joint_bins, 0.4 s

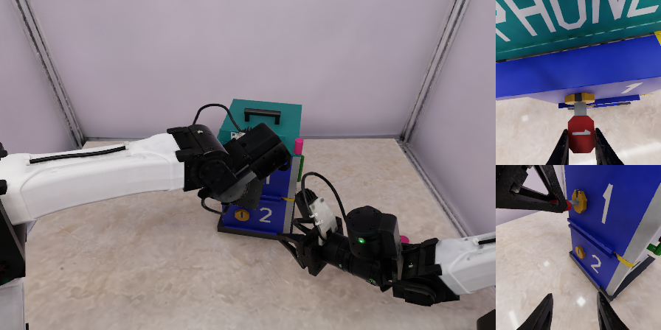R joints 62 78 27 32 16 6, 225 -77 150, 67 67 -33, 71 -71 -2, 45. L joints -64 110 103 -55 -37 -38, 291 28 215, 70 -7 -71, -24 -96 -14, 27. Camera -174 19 664, 76 -2 -65, -2 -100 0

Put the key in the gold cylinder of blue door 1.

111 113 138 63 133 97 124 121 144 154 97 118 99 0
